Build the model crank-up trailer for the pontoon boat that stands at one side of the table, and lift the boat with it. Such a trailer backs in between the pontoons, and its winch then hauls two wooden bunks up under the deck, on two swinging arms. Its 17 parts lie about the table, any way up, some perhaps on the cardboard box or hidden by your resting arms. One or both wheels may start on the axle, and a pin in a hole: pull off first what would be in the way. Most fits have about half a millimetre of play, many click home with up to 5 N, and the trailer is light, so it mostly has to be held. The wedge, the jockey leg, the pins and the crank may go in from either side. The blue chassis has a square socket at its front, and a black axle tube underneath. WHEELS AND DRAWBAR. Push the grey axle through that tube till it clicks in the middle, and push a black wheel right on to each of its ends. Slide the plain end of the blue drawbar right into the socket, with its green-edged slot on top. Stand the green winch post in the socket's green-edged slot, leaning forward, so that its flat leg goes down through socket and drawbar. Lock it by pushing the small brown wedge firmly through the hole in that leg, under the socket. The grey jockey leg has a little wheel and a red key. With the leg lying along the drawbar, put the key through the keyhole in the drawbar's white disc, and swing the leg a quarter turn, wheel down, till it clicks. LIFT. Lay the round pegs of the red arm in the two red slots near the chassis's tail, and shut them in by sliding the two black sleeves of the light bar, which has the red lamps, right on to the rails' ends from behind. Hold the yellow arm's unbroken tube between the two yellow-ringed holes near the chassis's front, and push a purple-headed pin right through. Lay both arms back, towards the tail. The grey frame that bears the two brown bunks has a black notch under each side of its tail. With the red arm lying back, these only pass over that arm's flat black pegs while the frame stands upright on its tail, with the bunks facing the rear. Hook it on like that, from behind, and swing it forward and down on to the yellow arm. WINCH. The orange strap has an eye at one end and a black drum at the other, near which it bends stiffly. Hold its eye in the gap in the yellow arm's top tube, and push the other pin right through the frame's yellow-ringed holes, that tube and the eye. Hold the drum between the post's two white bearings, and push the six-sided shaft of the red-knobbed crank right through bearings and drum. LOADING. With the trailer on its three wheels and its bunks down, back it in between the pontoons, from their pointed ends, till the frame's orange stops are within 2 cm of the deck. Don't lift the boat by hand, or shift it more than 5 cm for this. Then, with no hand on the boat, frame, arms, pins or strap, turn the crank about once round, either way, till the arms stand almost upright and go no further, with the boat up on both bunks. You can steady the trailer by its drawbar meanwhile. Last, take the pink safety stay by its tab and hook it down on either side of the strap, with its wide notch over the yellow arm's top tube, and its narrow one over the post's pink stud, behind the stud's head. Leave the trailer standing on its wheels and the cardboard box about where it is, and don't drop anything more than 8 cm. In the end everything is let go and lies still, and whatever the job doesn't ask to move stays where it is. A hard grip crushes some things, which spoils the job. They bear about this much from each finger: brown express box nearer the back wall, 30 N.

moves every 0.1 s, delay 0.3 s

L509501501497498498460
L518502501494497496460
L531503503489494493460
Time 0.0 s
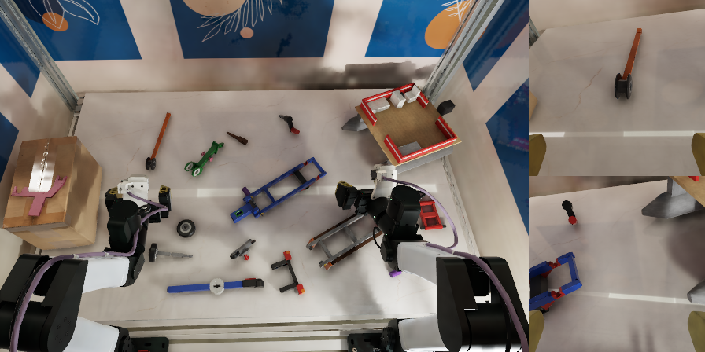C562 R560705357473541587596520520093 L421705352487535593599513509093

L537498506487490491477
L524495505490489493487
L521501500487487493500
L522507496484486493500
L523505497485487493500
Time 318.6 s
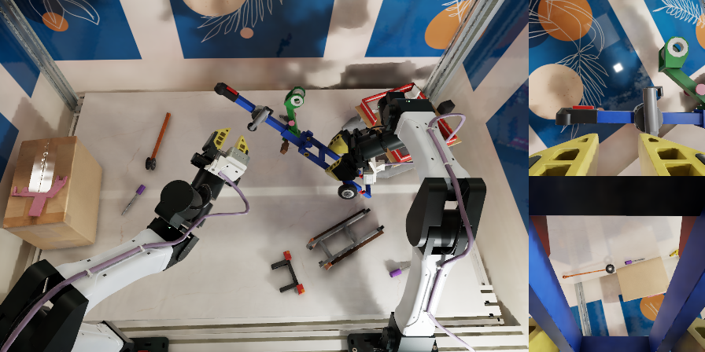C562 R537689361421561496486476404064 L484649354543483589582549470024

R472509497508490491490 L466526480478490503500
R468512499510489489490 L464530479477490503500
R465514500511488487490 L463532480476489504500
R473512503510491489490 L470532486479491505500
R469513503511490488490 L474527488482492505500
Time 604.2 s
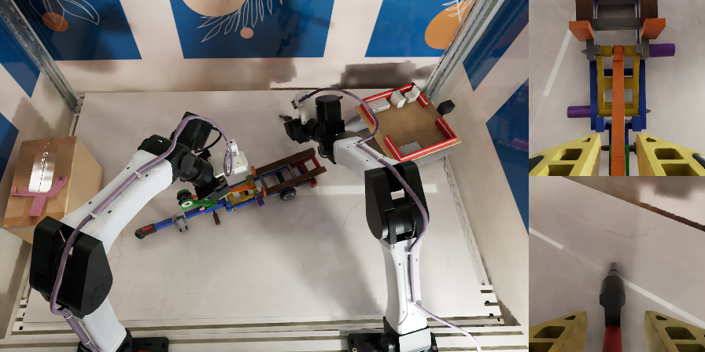C562 R520713411456557570585500553036 L476694347541590517540500408022

R489504505
R490505501
R489506500
R489506501
R489507502
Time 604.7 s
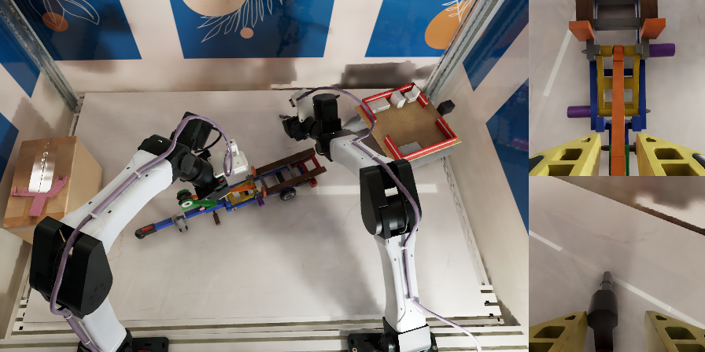C562 R519715415456555571585499553036 L476694347541590517540500408022

R490507501
R491506498497499500500
R492506496496499500500
R493505494496499500500
R493504494497499500500
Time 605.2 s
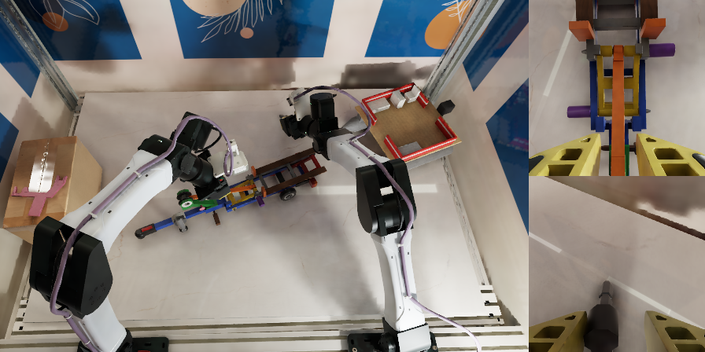C562 R518717418456554571585499553036 L476694347541590517540500408022

R493505494497499500500
R493505494497499500500
R494505494497499500500
R496504496
R498502498
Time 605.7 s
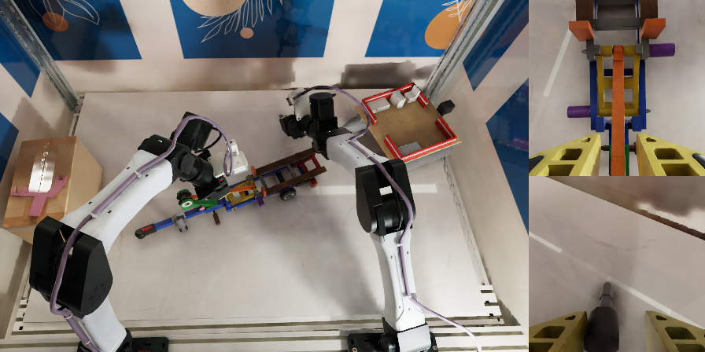C562 R517717418456555571585499553036 L476694347541590517540500408022

hold
hold
hold
hold
hold
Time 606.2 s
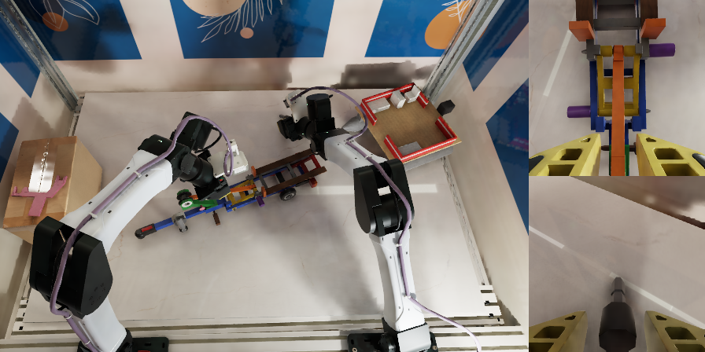C562 R516718416455557569584500554036 L476694347541590517540500408022

hold
R501499501500501500464
R501500500500501500464
R501500500500500500482
R500500500500500500482
R500500500500500500482
R500493500
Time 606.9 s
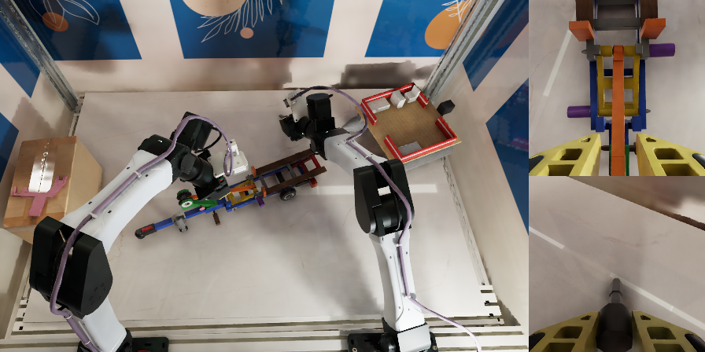C562 R516718417455557569584500554019 L476694347541590517540500408022

R500486500
R500479500
R500473500
R500474500
R500475500
R500475501503500501490
R500475501503500501490
R500475501503500501490
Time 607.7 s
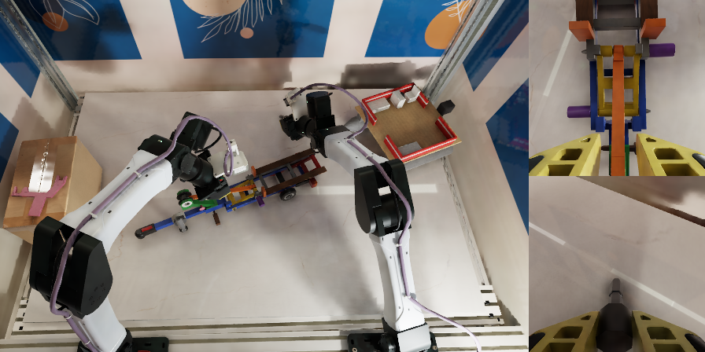C562 R516717416456559568584501554019 L476694347541590517540500408022

R500475501503500501490
R500475501504500501490
R499476502504500501490
R499479503504500501490
R499488502
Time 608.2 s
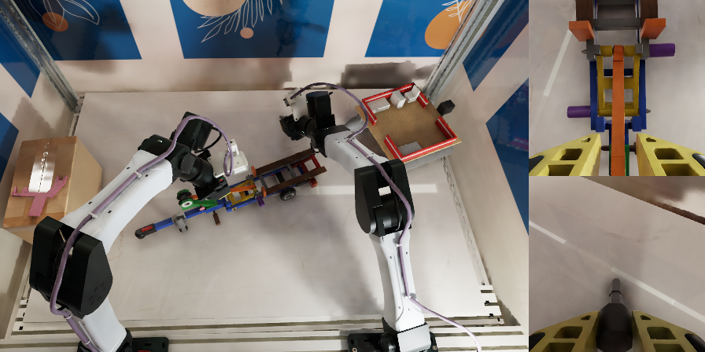C562 R516717416456560567584501554019 L476694347541590517540500408022

R500497501
R500503500
R500503500
R500503500
R500503500
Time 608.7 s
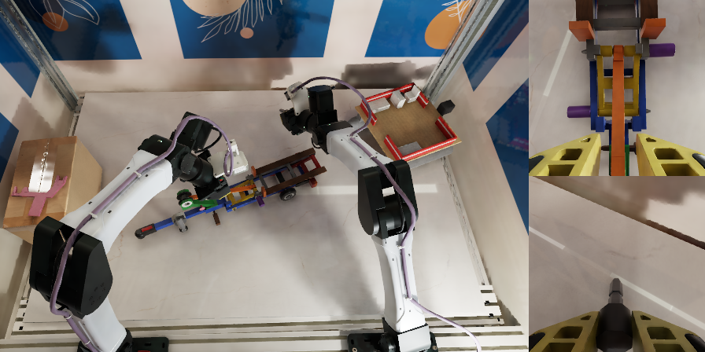C562 R516711416456557569584500554019 L476694347541590517540500408022

R500503500
R500503500
R500503500
R500503500
R500503500
R501495495500502500490 L500494496501498501500
R502486490500504500490 L500489492502498502500
R504477478500507500490 L503490487506494503500
R504468470500510501490 L507492485510491505500
R504468474502509501490 L509497486510491505500
R505469474503511501490 L510497491512489504515
R509478470502513501490 L507497495514486503515
R512485465500515501490 L506497494515485502508
R511485463501516501490 L506493494517485499500
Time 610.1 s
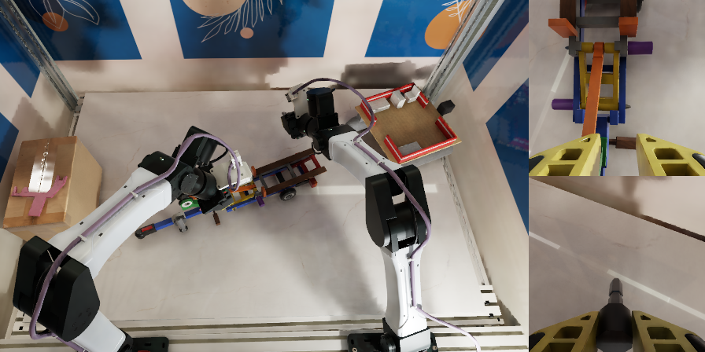C562 R517702407461558572588500547019 L478693340537590524544506410025

R511482464502517501490 L505490497518484497500
R512484465503517501490 L504489498517484496500
R514487464503518501490 L504488499517483495500
R516491462502519501490 L504488498518483493500
R516494462501519501490 L502488497517484492500
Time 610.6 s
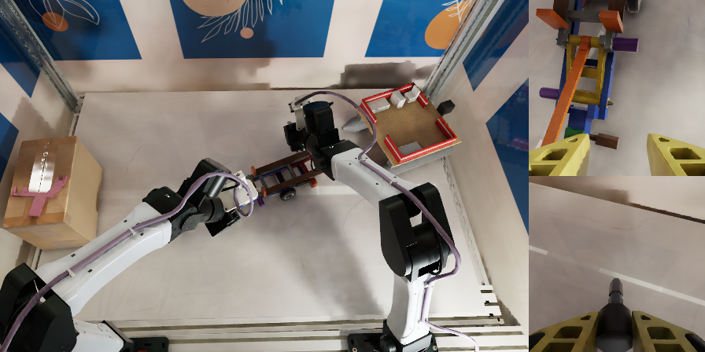C562 R519695392473559576594500533019 L480694332532586540554518418036

R516496461501519501490 L501486497517484491500
R517500459501520501490 L500484499517483489500
R519505458500520500490 L500484499516484488500
R520509456499521499490 L498484498516484487500
R522512455498521498490 L498484497516484486500
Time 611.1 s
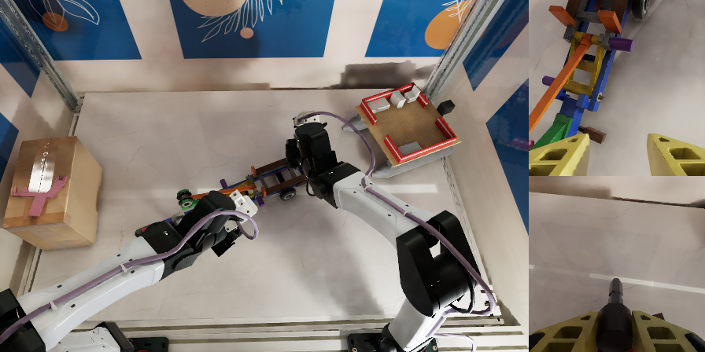C562 R521690376486557581599501516019 L481694325531577556566525429036

R524515455497521498490 L497484497515485486500
R525518454497521497490 L496483497514485485500
R526521453496521497490 L494483497514485484500
R526523453496521496490 L494483496513485483500
R528526452496521495490 L493484496513485482500
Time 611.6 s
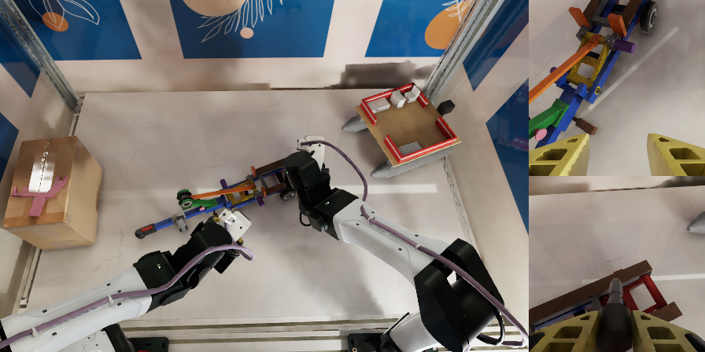C562 R523689360501555584600504497019 L480694319532565569577525441036

R529528452497521495490 L492484497512485482500
R530528452497521494490 L491485496512486482500
R531530453497520493490 L491484497511487482500
R532531455498520493490 L490485497510487482500
R533533456498519492490 L490485498509488483500
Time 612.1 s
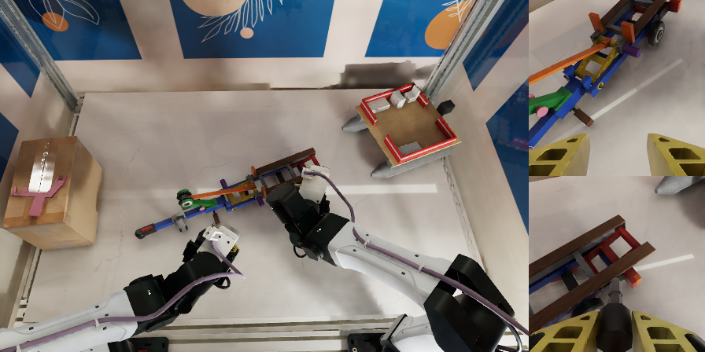C562 R525694344515557581597506478019 L477693314533552578586517452036

R531528468498515490490 L493486501508490487500
R530530474497513489490 L494487502507491489500
R530531478498511488490 L495488502506491490500
R528531478497509487490 L495489501505492491500
R527529479497507486490 L495490501505493492500
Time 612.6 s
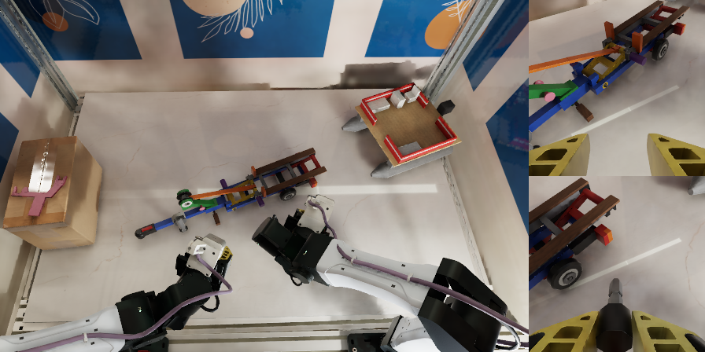C562 R527701331525559577592511462019 L474693311534542584592506460036

R525522483498506487490 L495490502505494493500
R525520487498505487490 L496491502504494495500
R524519489498503486490 L497491503504495496500
R524519491498502485490 L498491503504495497500
R523519491498502486490 L498491503504496497500
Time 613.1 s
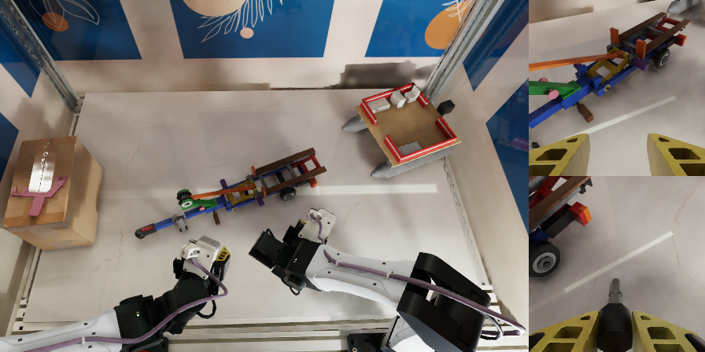C562 R529708326530560574588512454019 L473692310534538586593500463036

R520518493498501487490 L498492503503496498500
R518517493499501488490 L498494503503496498500
R518514494499501488490 L499496502502497499500
R518512494499501488490 L500497501
R518510494499501488490
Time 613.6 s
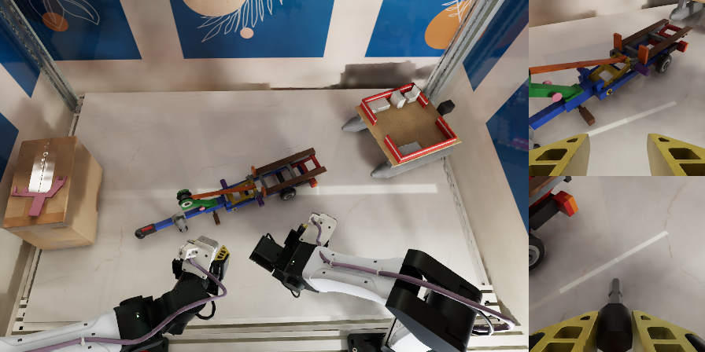C562 R530712325533560573587510452019 L473691310532535588594499466036

R519509494499500488490
R519509494499500488490
R519509494499500488490
R515507495499500489490
R510503497499500492490
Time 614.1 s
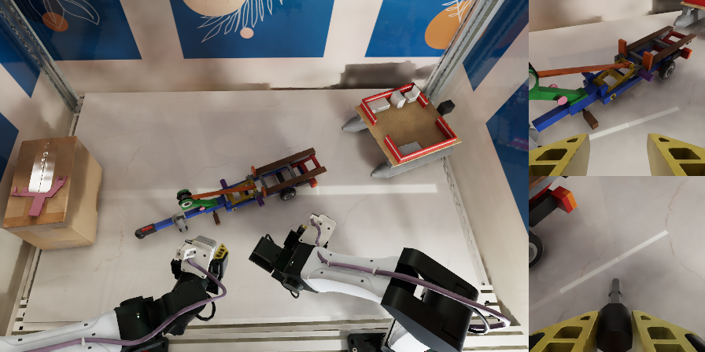C562 R530713325533560573587510452019 L472690311531533589595498468036

R507500497499500494490
R506500497499500496490
R504500497498500497490
R503501498
R501501499
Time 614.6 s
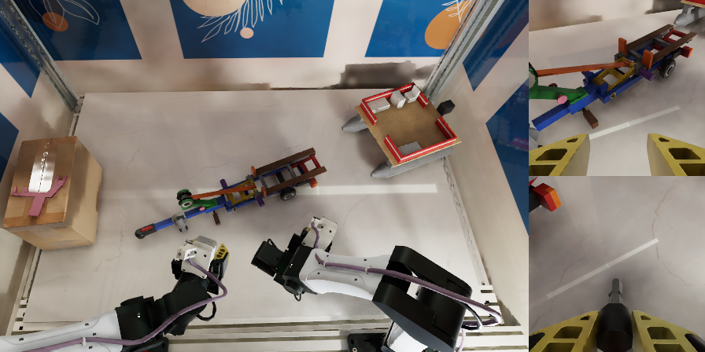C562 R534715324538556573588503452019 L472690311530533589595499468036

hold
hold
hold
hold
R499503500
